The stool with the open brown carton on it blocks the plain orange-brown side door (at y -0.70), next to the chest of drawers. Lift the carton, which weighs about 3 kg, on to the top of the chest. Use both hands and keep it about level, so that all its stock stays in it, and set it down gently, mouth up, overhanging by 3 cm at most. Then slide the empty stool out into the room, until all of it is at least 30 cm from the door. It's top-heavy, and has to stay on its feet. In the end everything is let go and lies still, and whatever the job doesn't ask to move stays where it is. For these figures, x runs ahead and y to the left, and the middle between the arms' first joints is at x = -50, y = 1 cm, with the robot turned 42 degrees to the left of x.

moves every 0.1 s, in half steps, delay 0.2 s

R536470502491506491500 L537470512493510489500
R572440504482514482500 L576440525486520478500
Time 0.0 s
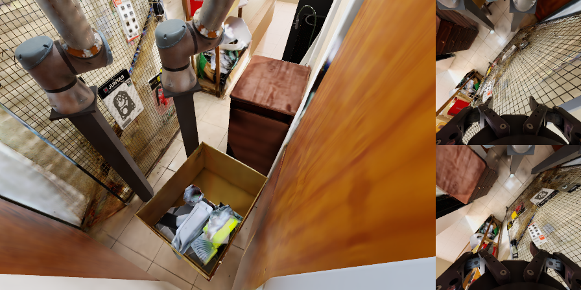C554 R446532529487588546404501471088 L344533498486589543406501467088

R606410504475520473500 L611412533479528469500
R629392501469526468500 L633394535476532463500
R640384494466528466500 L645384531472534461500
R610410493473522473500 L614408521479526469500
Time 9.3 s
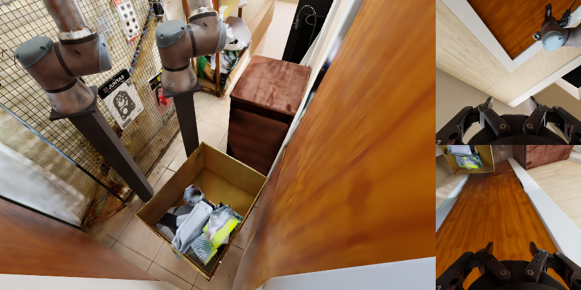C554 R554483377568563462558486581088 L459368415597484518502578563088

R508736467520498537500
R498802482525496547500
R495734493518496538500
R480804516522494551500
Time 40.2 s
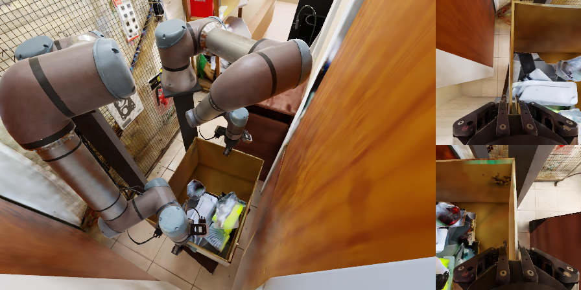C554 R515720395490599505540499592023 L469720287500600500540500592023

R507498493 L510500497500498500500
R507500493498498498500 L510500497
R507500493 L510500499
R507500493 L510500499
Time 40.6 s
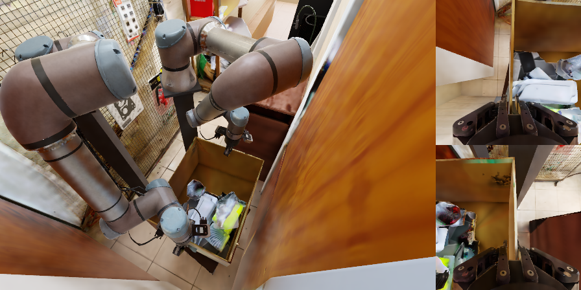C554 R516720395490599505540499592023 L471720287500600500540500592023

R507500493 L510500499
R507500495 L510500499
R507500495 L510500497
R506500497 L510500497500498500500
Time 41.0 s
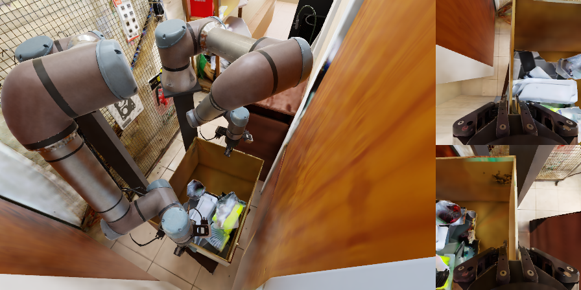C554 R517720394490599505539500592023 L471720286500600500539500592023

R506500497 L508500499
R504500498 L506500499
L506500501
L504500500
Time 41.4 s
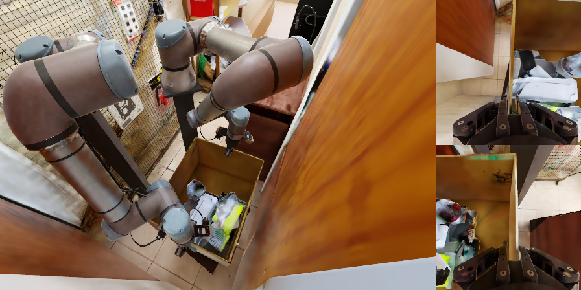C554 R517720394491599504539500592023 L472720286500600500539500592023

hold
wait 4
R506500499500502502496 L496500502500504500496
R515500496500504502500 L491500505500506500500
R515500496500504500478 L491500505500506500478
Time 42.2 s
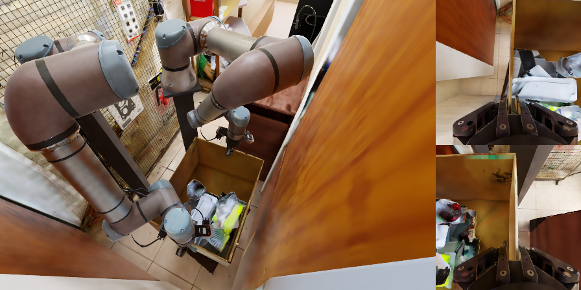C554 R518720394491599504539500592023 L473720286500600500539500592023

R512500497500504500478 L492500503500504500478
R508500499500502500480 L494498499500504500481
R504500500500502500482 L496496498500502500482
R502500500500500500492 L500498500502502500493
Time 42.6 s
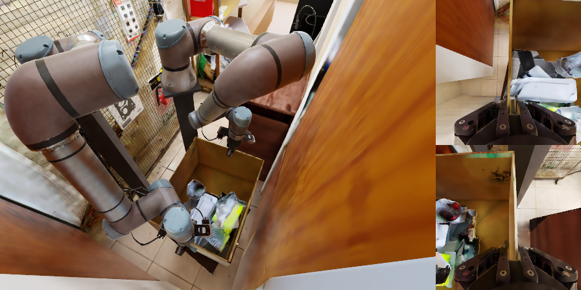C554 R519720393490599504541500591014 L472720287500600500540500592013

R502500500500500500494 L500498500500500500494
R502500500500500500494 L500498500500500500494
R500500500500500500494
hold
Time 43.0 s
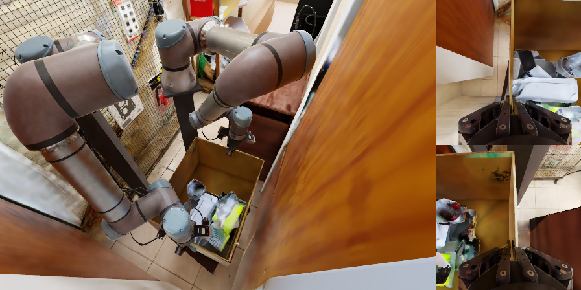C554 R519720393490599504541500591007 L472720287499600500541500591007

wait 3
R500492500 L500490500
R500484500 L500482500
R502466500 L502464500
R502450498 L504446498
R510428503 L514424502
R517412508 L521406506
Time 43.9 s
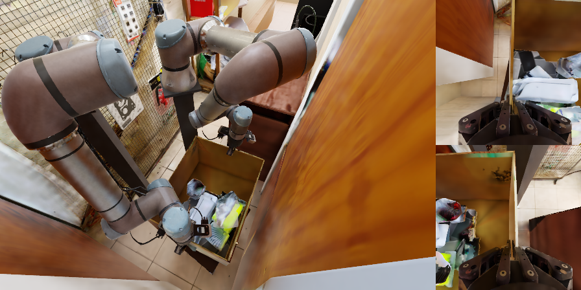C554 R520718394490599505541500591007 L471719287499600500541500591007

R538396522 L542390521
R556386535 L561380533
R575380547 L577376545500502498494
R586378554 L589374553
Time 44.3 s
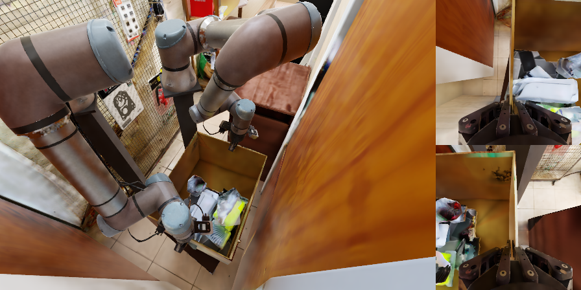C554 R523707395490599505541500591007 L474708289499600500541500591007

R590376559 L592372559
R589374563 L592368561
R577370567500502500494 L581364566
R564364572 L571358569
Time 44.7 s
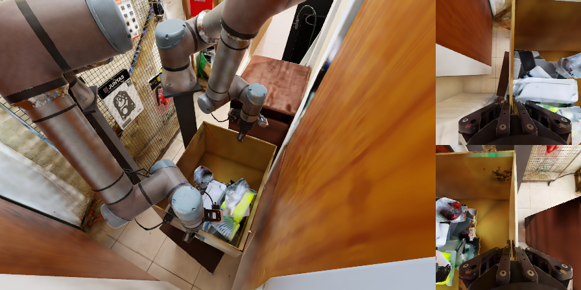C554 R532694400490599505541500591007 L483695294499600501541500591007

R552366572 L557360567
R540370573 L547364566
R531384564 L538378559
R524398557 L532390552
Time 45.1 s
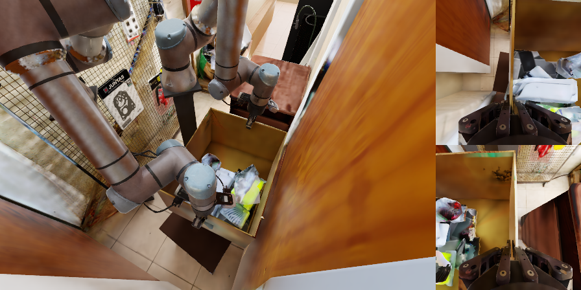C554 R541676409491599505542500591007 L492678304499600501542499591007

R515428542 L524420537
R509454527 L516446522
R504474515 L511466511
R503488506 L508480503
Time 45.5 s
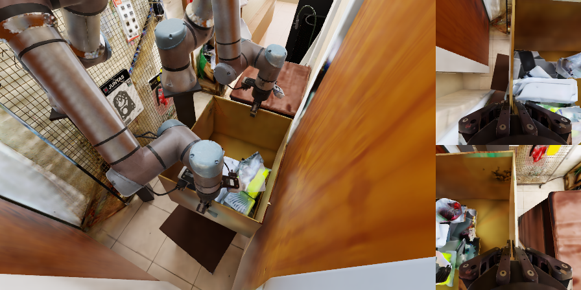C554 R544665416491599505542500591007 L495666310499600501542499591007

R502494502 L506486499
L504488496
L504490496
L502494496
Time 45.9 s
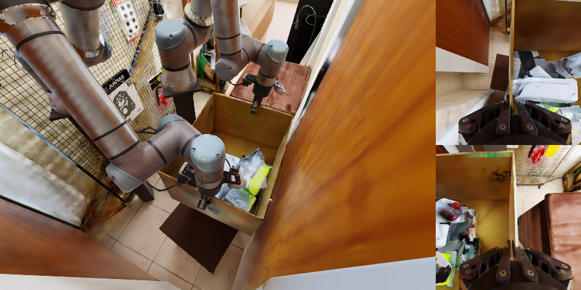C554 R544663417490599505542500591007 L495665311500600501542499591007

L502496496
hold
hold
hold
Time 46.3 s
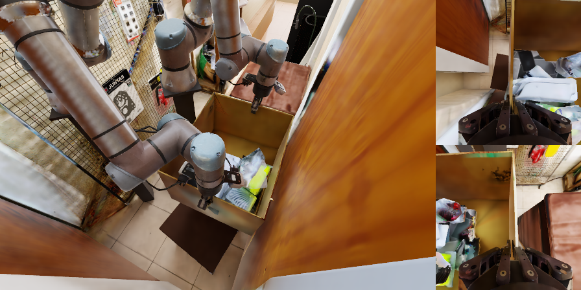C554 R545663417490599504542500591007 L496664311500600501542500591007

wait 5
R505482511 L503486510
R510464521 L508468521
R516436538 L514440536
R525414549 L521414549
R529394562 L525394561
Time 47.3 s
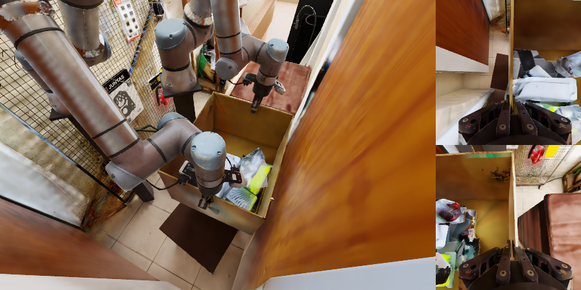C554 R545662417490599505542500591007 L496662311500600500542500591007

R534380570 L530380570
R535370577 L531370576
R537362579 L533364580
R539360583 L535360583
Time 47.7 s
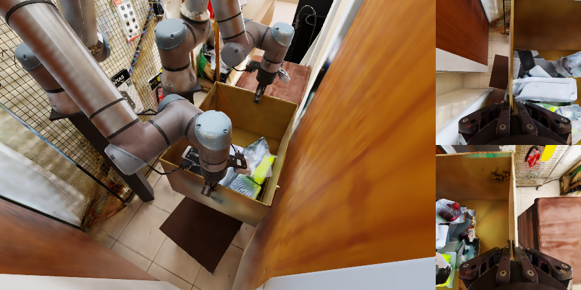C554 R548651424490599504542500591007 L500651318500600500542500591007

R540360585 L539360583
R544366592 L542366591
R545372600 L543372598
R550380608 L548382606
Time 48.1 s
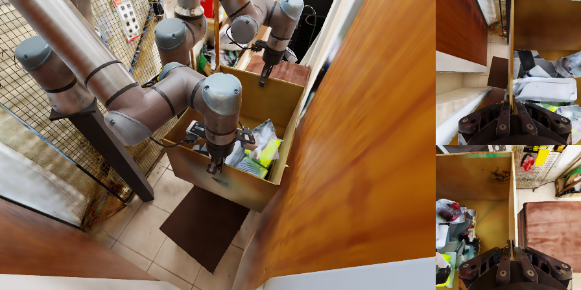C554 R552635433490599504542500591007 L504635327500600500542500591007

R551388615 L551388613
R554394621 L553396619
R556400623 L554400621
R556402625 L554402625
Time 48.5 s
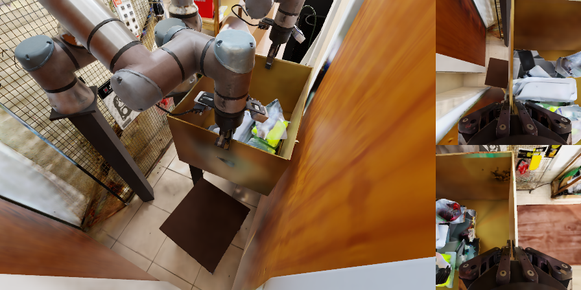C554 R559619447490599504542500591007 L510619341500600500542500591007

R558402627 L556404625
R554410621 L553408619
R551414617 L549414614
R545426602 L543424600
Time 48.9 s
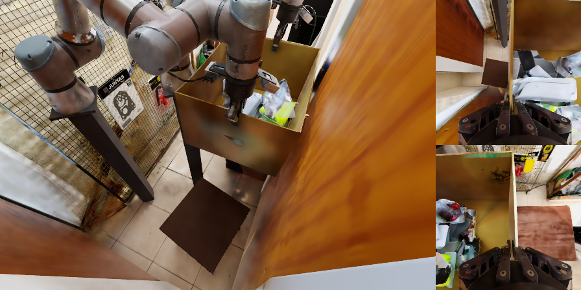C554 R566608462490599504542500591007 L517608356500600500542500591007

R540434589 L538434587
R534456574 L532454572
R529474564 L527474562
R524490555 L522488553
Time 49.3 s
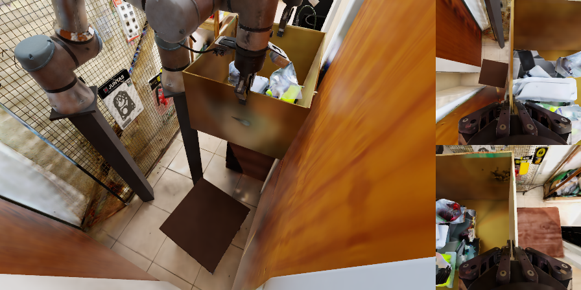C554 R570600472490599504542500591007 L522600366500600500542500591007

R522500551 L521500549
R523506549 L519510546
R523508547 L519514546
R523510547 L519514546
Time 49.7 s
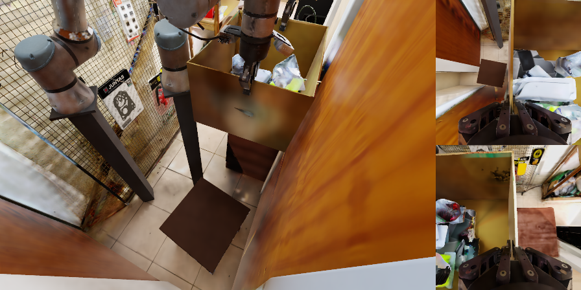C554 R573598479490599504542500591007 L525598373500600500542500591007

R521508543 L517512540
R519508542 L517512540
R519508542 L517512540
R521508543 L519514542
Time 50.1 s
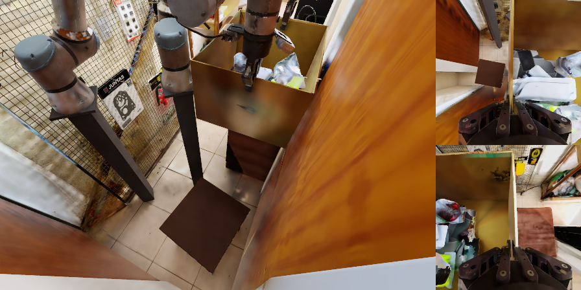C554 R576600484490599504542500591007 L527599378500600500542500591007

R523508545 L519514542
R523508547 L521514545
R523510547 L521514545
R523510547 L521514545
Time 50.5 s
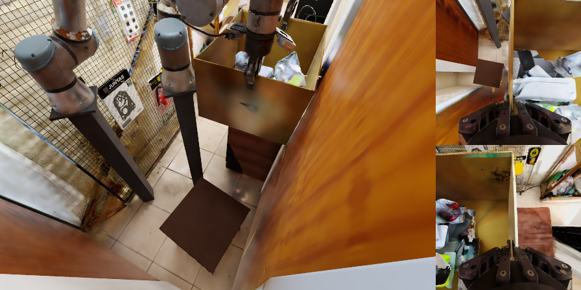C554 R578601489490599504542500591007 L529601383500600500542500591007

R519508541 L517514540
R519508541 L517514540
R519508542 L517514540
R521508545 L519514542
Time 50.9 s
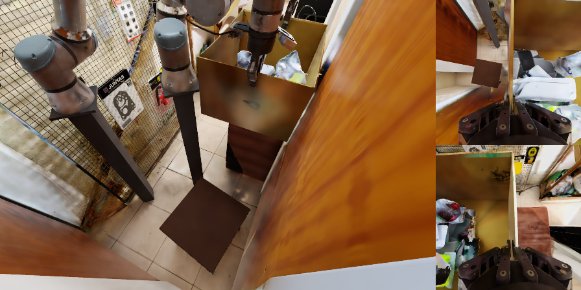C554 R580603495490599504542500591007 L532602389500600500542500591007

R521508545 L519514544
R523508547 L519514544
R523510547 L519514544
R523510547 L519514544
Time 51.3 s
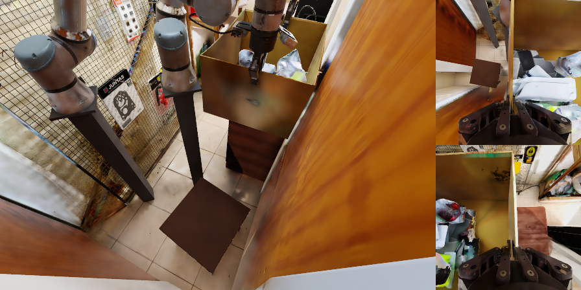C554 R583604500490599504542500591007 L534604394500600500542500591007

R519508541 L517512540
R519508542 L517512540
R519508542 L517514540
R521508545 L519514542
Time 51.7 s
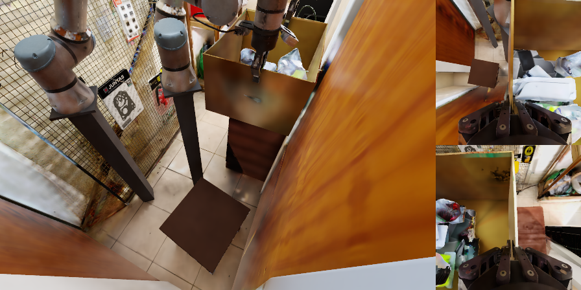C554 R585606505490599504542501591007 L537605399500600500542500591007

R521508545 L519514544
R523508547 L519514544
R523510547 L519514544
R523510547 L519514546
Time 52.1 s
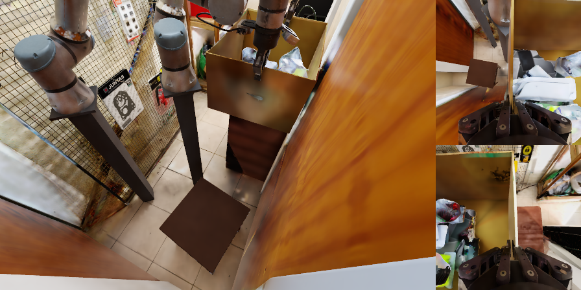C554 R587607509490599504542500591007 L539606403500600500542500591007

R519508542 L516514540
R519508542 L516514540
R519508542 L516514540
R519508544 L517514542
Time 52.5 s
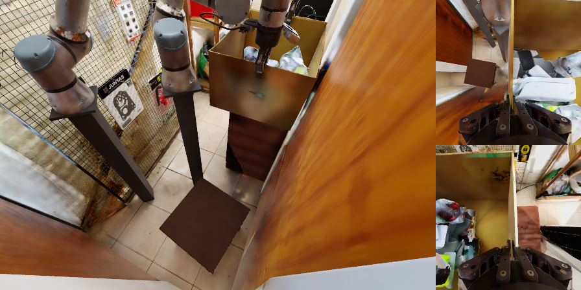C554 R590608514490599504542500591007 L541608408500600500542500591007

R521508545 L517514544
R521510547 L519514544
R521510547 L519516546
R521510547 L519516546
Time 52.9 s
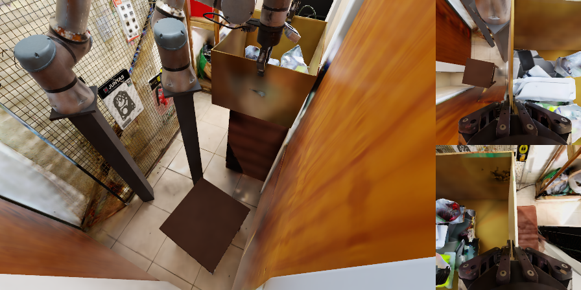C554 R592610519490599504542500591007 L543609413500600500542500591007

R517508542 L516514540
R517508542 L516514540
R517508542 L516514540
R519508544 L517514542
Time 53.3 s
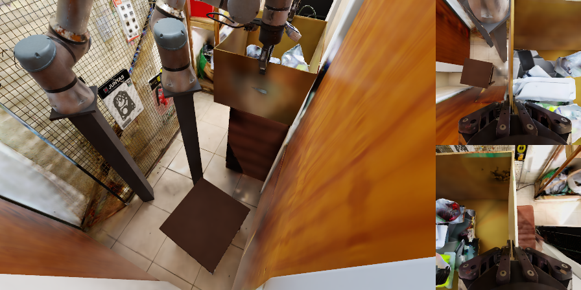C554 R594611524490599504542500591007 L546611418500600500542500591007

R521508545 L517514544
R521508547 L517514546
R521510547 L519514546
R521510547 L519516546
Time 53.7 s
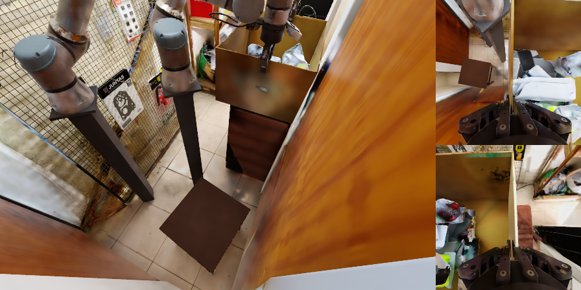C554 R596613529490599504542500591007 L548612422500600500542500591007

R517508542 L516514540
R517508540 L516514540
R517508542 L516514540
R519508542 L517514542
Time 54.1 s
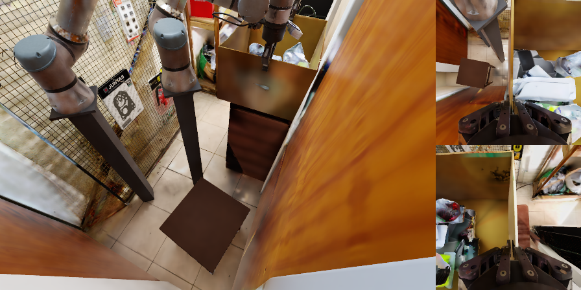C554 R599614534490599504542500591007 L550613428500600500542500591007

R521508545 L517514544
R521510547 L517514546
R521510547 L517514546
R521510547 L517516546
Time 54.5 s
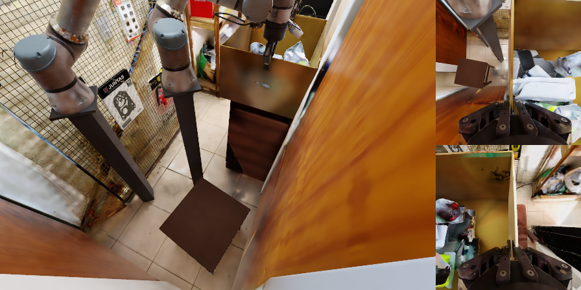C554 R601616539490599504542500591007 L553615433500600500542500591007

R517508542 L515514542
R517508542 L516514540
R517508542 L515514542
R519508544 L517514542
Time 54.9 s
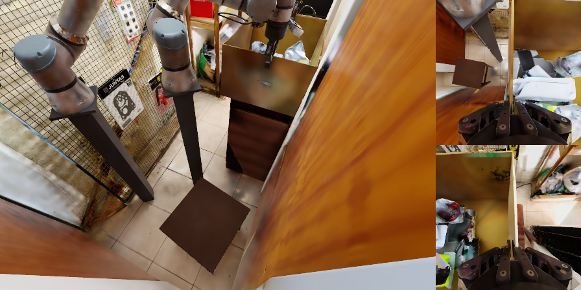C554 R603617544490599504542500591007 L555616438500600500542500591007

R519508544 L517514544
R521508547 L517514546
R521510547 L517514546
R521510547 L517516546
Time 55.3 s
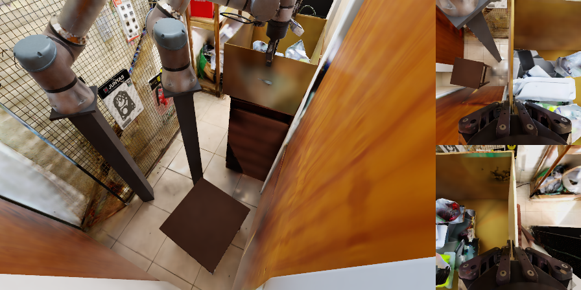C554 R606618549490599504542500591007 L557618443500600500542500591007

R517508542 L516514540
R518508536 L516514536
R520508533 L514514532
R521508529 L515514530
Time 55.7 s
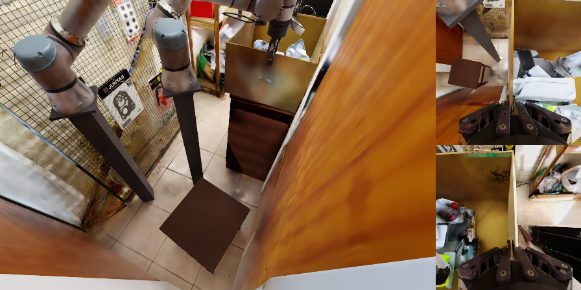C554 R608620553490599504542500591007 L559619447500600500542500591007

R521508527 L515514528
R519508524 L513514526
R518508522 L511514523500502502494
R516506520 L510514521
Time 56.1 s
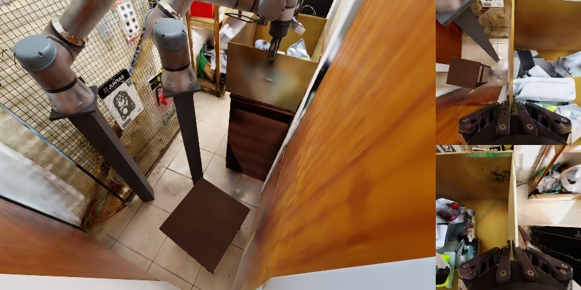C554 R610621557490599504542500591007 L561620451500600500542500591007

R514504516 L508512517
R513504514500502500494 L506512515
R511504511 L507510513
R511504509 L505510511
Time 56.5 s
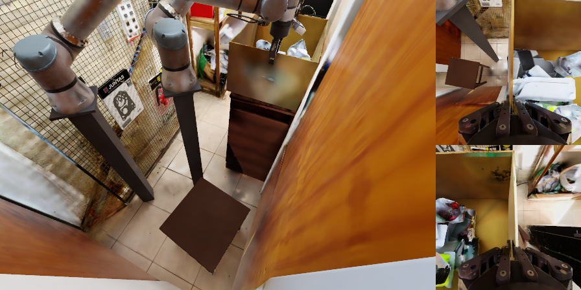C554 R612622559490599504542500591007 L563622453500600500542500591007

R511504509 L505510511
R509504507 L505510509
R509504507 L505510509
R509504507 L503510506
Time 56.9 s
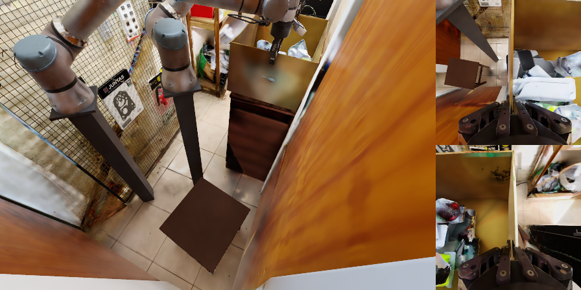C554 R614623560490599504543501590007 L564623454500600500543500590007

R507504507 L503508506
R507502505 L501508506
R507502505 L501506506500502500494
R506502505 L501508506
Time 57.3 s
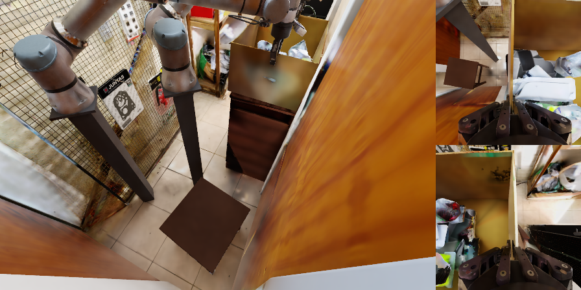C554 R615624560490599504543501590007 L565623455500600500543500590007

R506502505 L499508506
R504502504 L502510504
R504504504 L502510504
R504504504 L500510504
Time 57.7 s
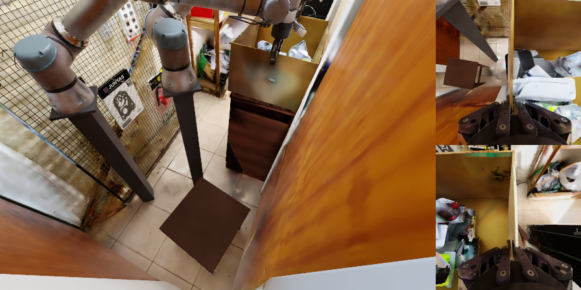C554 R615625560490599504543501590007 L565624455500600500543500590007

R504504504 L500510504
R504504504 L500510504
R504502504 L500508504
R504500502 L500508504
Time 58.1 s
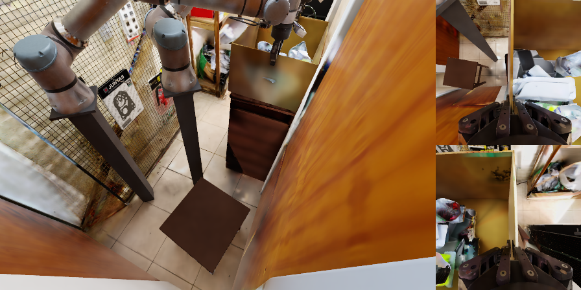C554 R615626561490599504543501590007 L565625455500600500544500590007

L500506502
L500506502
L500504502
hold
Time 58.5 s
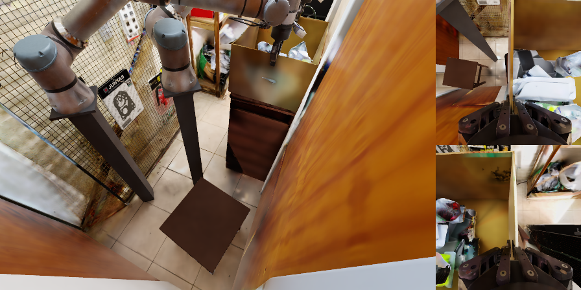C554 R616626561490599504543501590007 L565626455500600500543500590007

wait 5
R500502500 L498502500
R500504500 L500504500
R500506500
R500508500 L500506500
R498510500 L500506498
R498510500 L500508498
R498510500 L500508498
R498512500 L500508498
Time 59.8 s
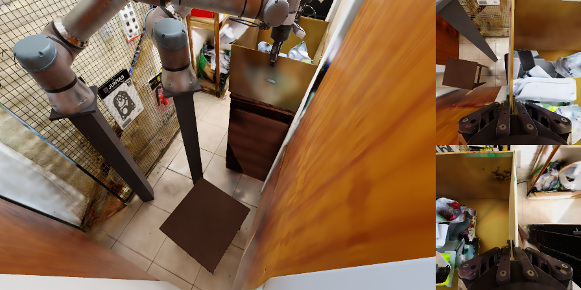C554 R616626561490599504543500590007 L565626456500600500543500590007

R498512500 L500508498
R500500500 L500500500
L500500500
R498500498
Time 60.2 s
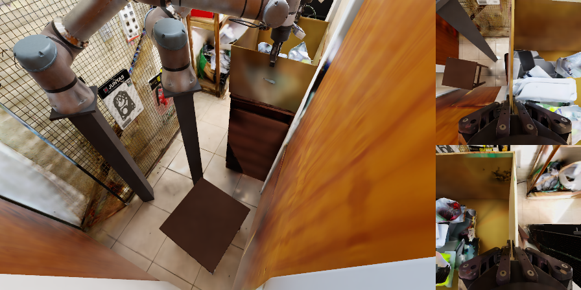C554 R616626561491599504543500590007 L565627456500600500543500590007

R498500496
R496500496
R496500498500500500538 L500500500500500500538
R498500498500500500538 L500500500500500500538
R498500498500500500538 L500500500500500500538
R498500498500500500538 L500500500500500500538
R496502498500500500528 L500502500500500500526
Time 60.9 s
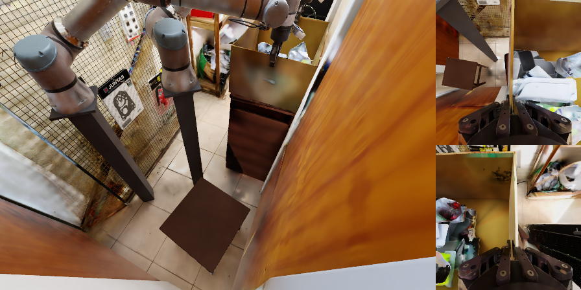C554 R616626561491599505543500590016 L565627456500600500543500590018

R496502498500500500512 L500502500500500500512
hold
hold
hold
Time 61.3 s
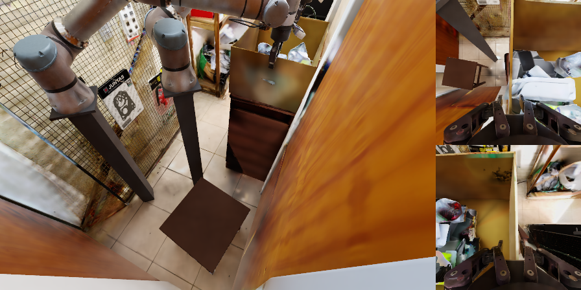C554 R616626561491599505543500590045 L566627456500600500543500590044

hold
hold
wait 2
R491480505500500500522 L500478500
R479458510500500500522 L500456500
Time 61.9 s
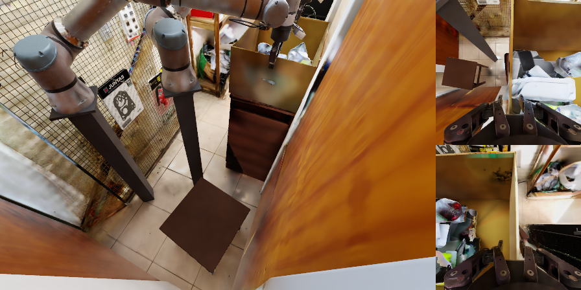C554 R616626561491599505543500590045 L565627456500600500543500590044

R453426521500500500540 L497420494
R432398532500500500540 L495388489
R413380540500500502533 L484368462
R402368545500500502522 L473362436
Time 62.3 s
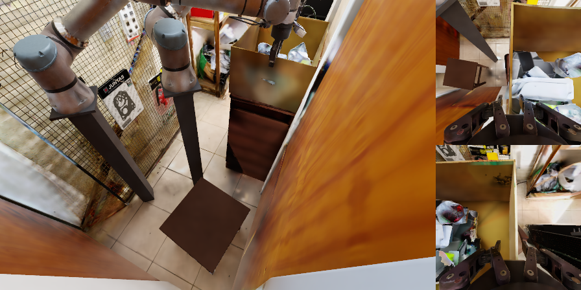C554 R614622562491599505543500590061 L565623456500600500543500590044

R421396535500500502512 L475392441
R443428524 L479424455
R466460514 L487456472
R481482506 L494476485
